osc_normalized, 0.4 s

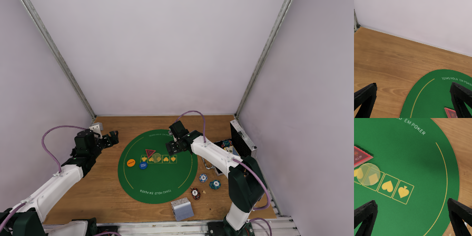R 369 -74 137, 46 18 -87, 39 -92 1, 84. L 406 296 202, 90 -4 -43, 9 -96 27, 88. Camera -64 -50 817, 69 -3 -72, -3 -100 1

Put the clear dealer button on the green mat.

[0.038, 0.317, -0.173, -0.100, 0.165, 0.212, -0.90, 0.000, 0.000, 0.000, 0.000, 0.000, 0.000, -1.00]
